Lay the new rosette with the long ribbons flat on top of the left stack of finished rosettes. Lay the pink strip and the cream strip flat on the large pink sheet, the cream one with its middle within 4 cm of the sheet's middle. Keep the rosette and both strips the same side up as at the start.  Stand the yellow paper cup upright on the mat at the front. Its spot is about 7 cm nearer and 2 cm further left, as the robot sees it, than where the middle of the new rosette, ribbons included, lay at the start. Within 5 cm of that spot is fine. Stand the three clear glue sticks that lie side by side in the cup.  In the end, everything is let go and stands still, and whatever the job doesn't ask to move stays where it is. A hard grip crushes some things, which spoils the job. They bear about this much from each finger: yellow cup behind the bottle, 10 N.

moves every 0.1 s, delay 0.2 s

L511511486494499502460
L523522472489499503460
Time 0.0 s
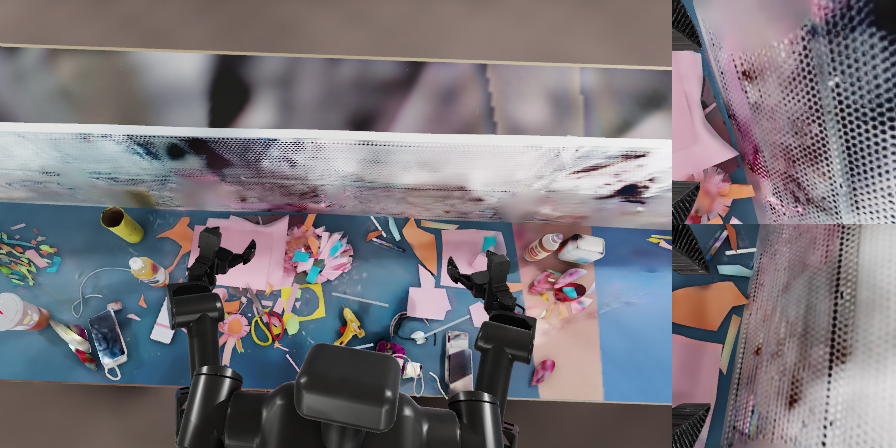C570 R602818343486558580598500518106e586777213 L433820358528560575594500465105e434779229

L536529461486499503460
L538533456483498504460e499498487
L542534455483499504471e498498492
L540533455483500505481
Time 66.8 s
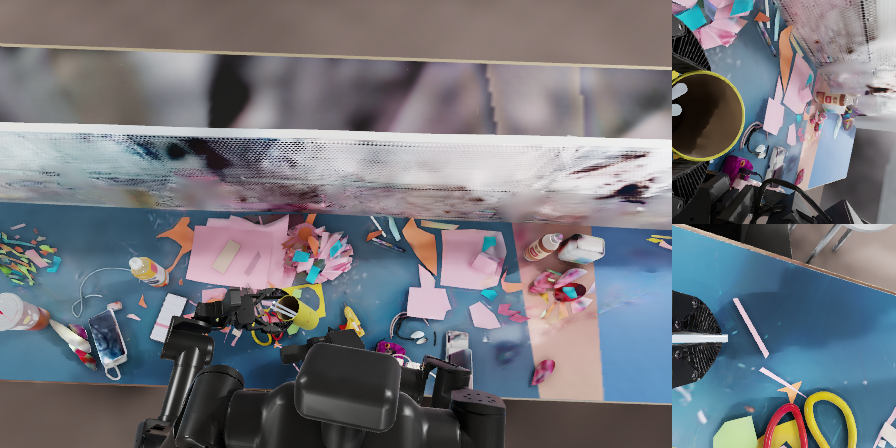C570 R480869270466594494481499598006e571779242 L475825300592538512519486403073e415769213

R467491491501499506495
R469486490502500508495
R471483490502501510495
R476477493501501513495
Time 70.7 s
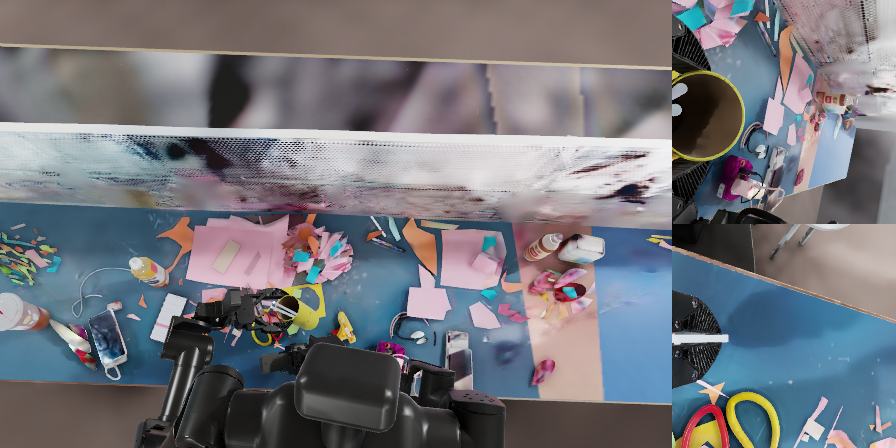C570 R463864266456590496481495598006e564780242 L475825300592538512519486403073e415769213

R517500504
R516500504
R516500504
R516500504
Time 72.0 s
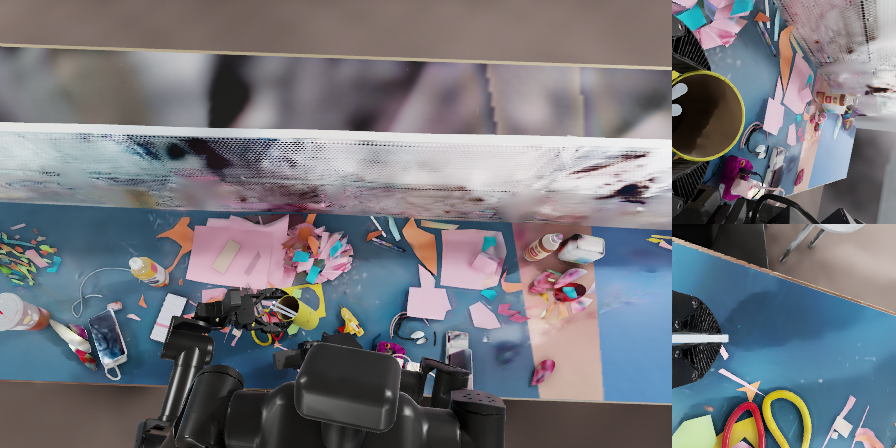C570 R472866268459591495481497598006e570779242 L475825300592538512519486403073e415769213

R495507499499500496495
R492503498
R490501496
R491501497
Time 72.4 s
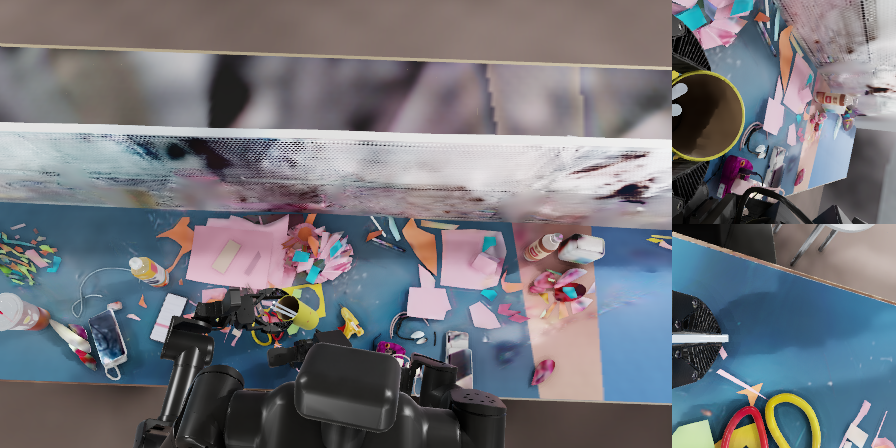C570 R470868268464593493481500598006e564779244 L475825300592538512519486403073e415769213

R494501497
R497500498
R500501498
R500501498
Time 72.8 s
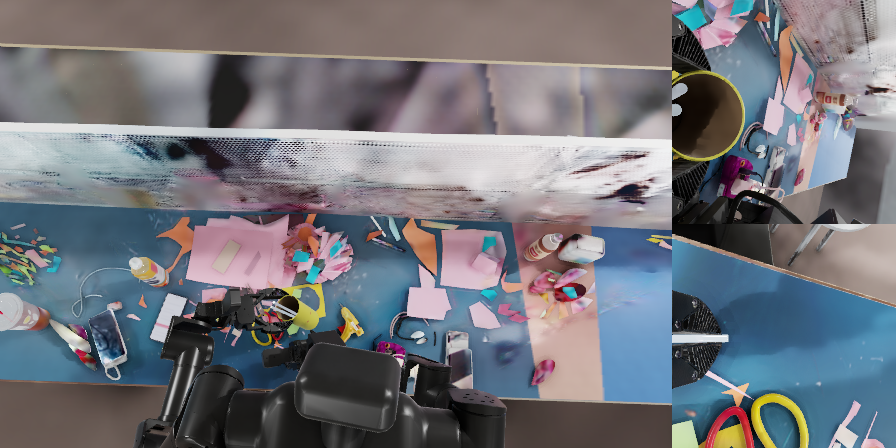C570 R468868268464593493481500598007e561779244 L475825300592538512519486403073e415769213

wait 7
R493496498504500503495
R486493497508500506495
R485489492506500508495
R488488493504500509495
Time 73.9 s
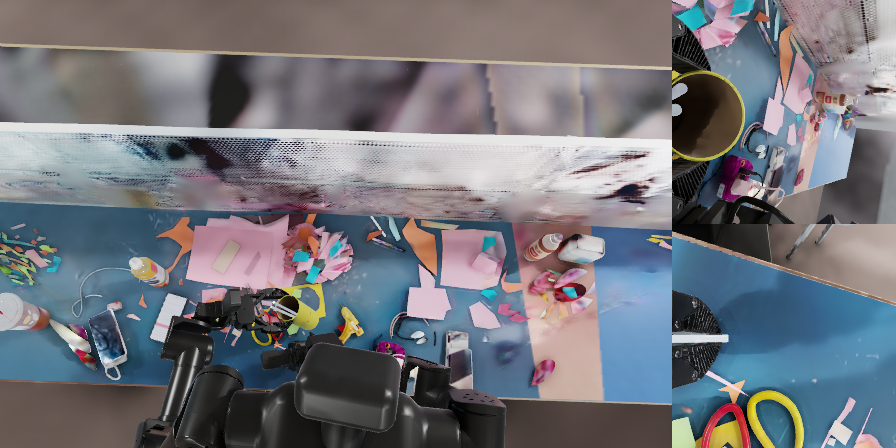C570 R466868268462592498482495598006e562779243 L475825300592538512519486403073e415769213

R489486497502501510495
R490485498501501509495
R494477499499501510495
R498469499498500512495
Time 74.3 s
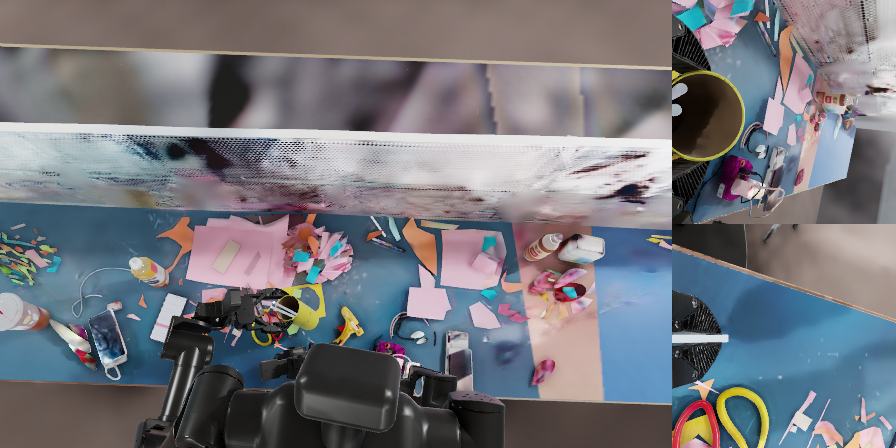C570 R459862265449586504484486598007e567780237 L475825300592538512519486403073e415769213

R504464503498500513495
R506460502497501513495
R506466503498501510495
R504473503499500508495
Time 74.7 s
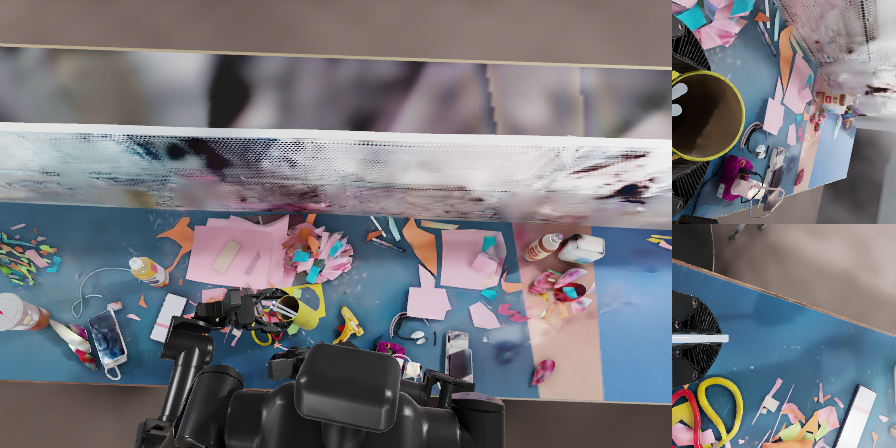C570 R459847265434575501486487598006e576780235 L475825300592538512519486403073e415769213

R503486502499500504495
R503496502
hold
hold
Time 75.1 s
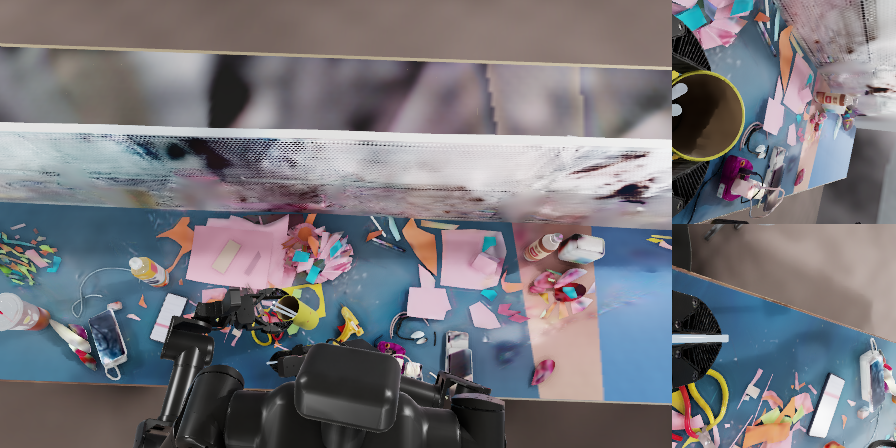C570 R460841265429570500487486598007e581779233 L475825300592538512519486403073e415769213

hold
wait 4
R505481505499502506495
R511461509499503512495
R516447516499505516495
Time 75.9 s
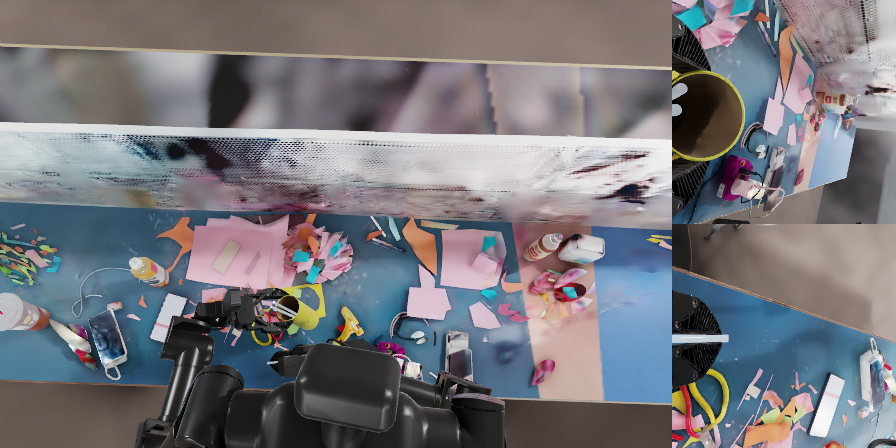C570 R460839265428569500488487598006e583778232 L475825300592538512519486403073e415769213

R516440518498506518495
R516437522498507518495
R515437523498506518495
R513438526499506518495
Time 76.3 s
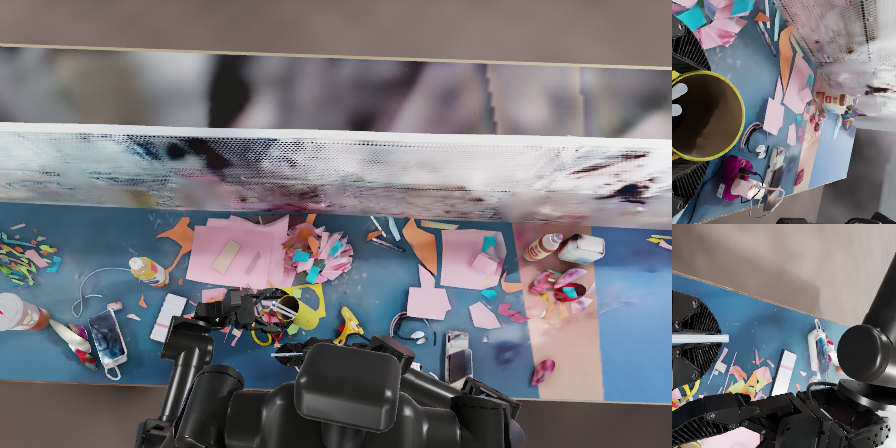C570 R467814271412547505499489599006e596774226 L475825300592538512519486403073e415769213

R511440528499507518495
R508440531498506518495e501499490
R506442533498506517495e493504493
R502441537499507517495
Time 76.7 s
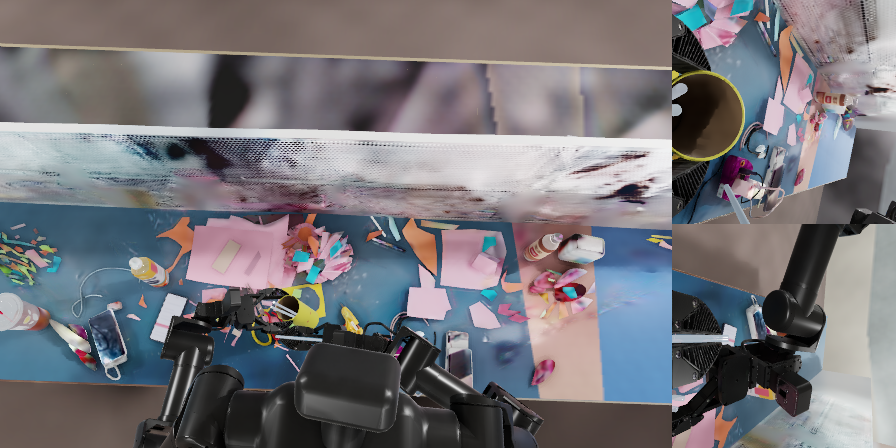C570 R471791280404525510508492599006e601771223 L475825300592538512519486403073e415769213

R500441538499506517495
R493448537499505516495
R487456536499505514495
R478479525499503509495
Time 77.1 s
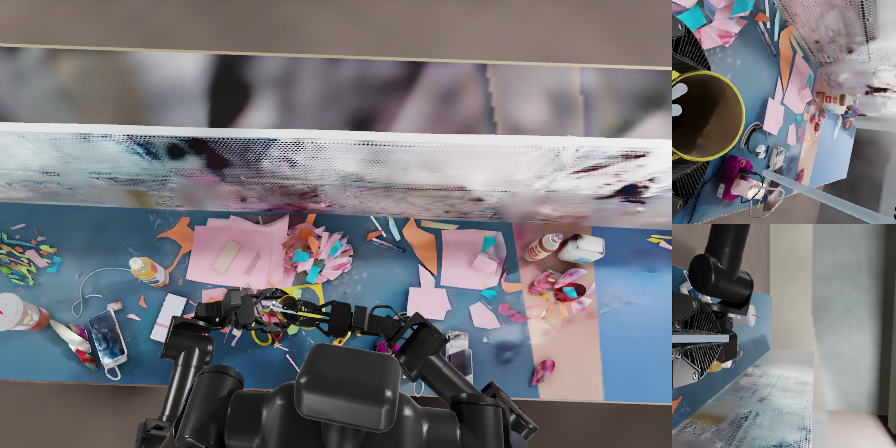C570 R472768294402502518518498598006e597774223 L475825300592538512519486403073e415769213

R472499515500501504495
R477521506
R486531503
R497538501
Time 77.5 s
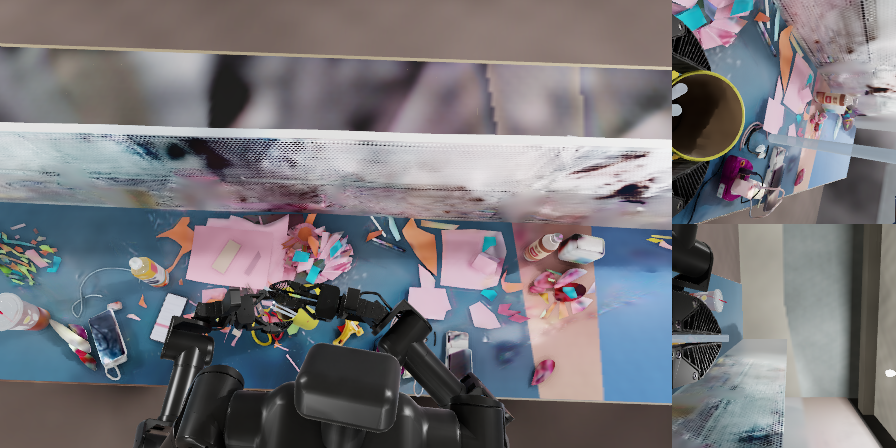C570 R463763303403490521521500598007e586778227 L475825300592538512519486403073e415769213

R504536498
R509543498
R511551497
R513561497
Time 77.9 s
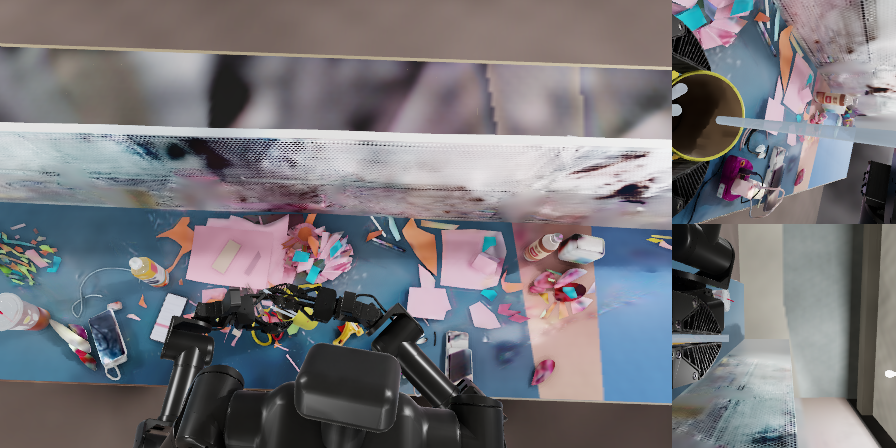C570 R464775303403490521521500598007e583779226 L475825300592538512519486403073e415769213

R514563497
R511554498
R508543499
R505528500
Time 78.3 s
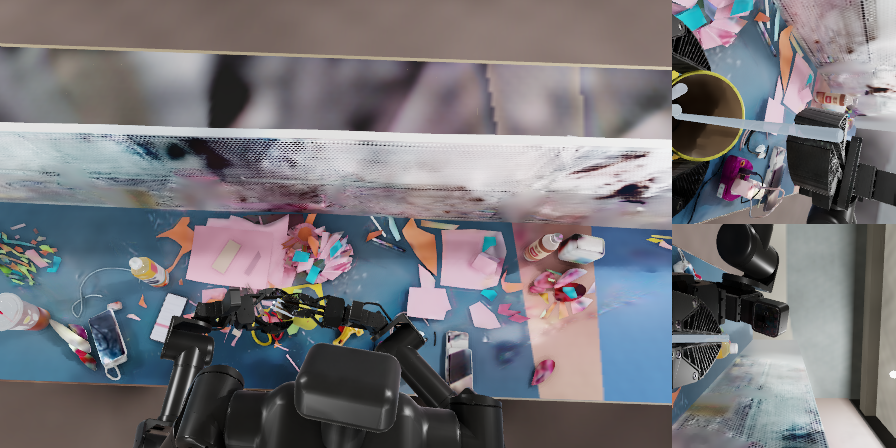C570 R469798302403491521521500598007e581779225 L475825300592538512519486403073e415769213

R504520501
R501508501500500500516e501500508
R499502502500501500516e503499507
R499500500501500500512
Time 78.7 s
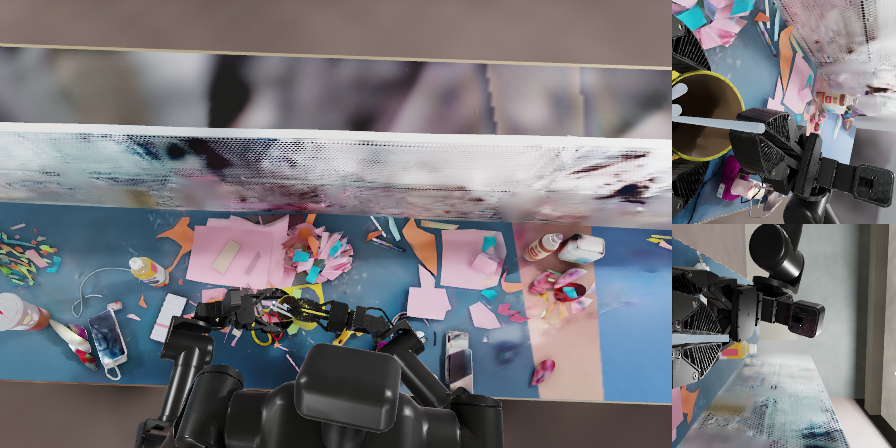C570 R472809301403491521521501598007e578780227 L475825300592538512519486403073e415769213

R499500499501499500505
hold
hold
hold
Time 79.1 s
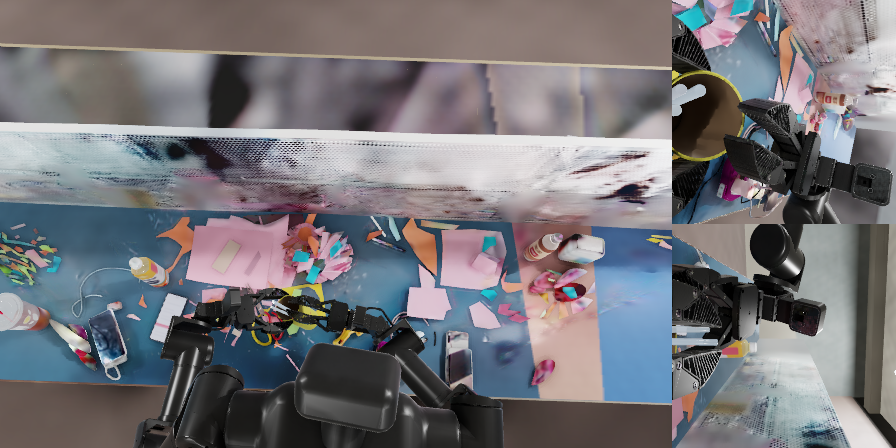C570 R472809301403491521521500598020e579780228 L475825300592538512519486403073e415769213

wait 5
R520498496500500500540
R539496493500500500540
R557497491500501499540 L484498490501499503500
R562494489500501499540 L469497480501497506500
